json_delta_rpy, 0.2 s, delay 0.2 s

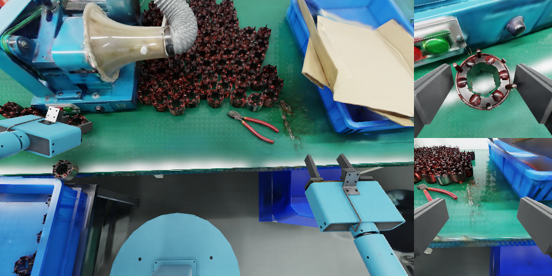R 373 -417 82, 92 1 -38, 1 -100 0, 72. L 504 228 30, 62 -18 -76, -28 -96 0, 63. Camera 248 -126 550, 37 -2 -93, -2 -100 1

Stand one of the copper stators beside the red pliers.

{"left": {"position": {"x": 0.3, "y": -0.5, "z": 0.1}, "rotation": {"roll": 0.0, "pitch": -0.4, "yaw": -0.3}, "grip": 0.86}}
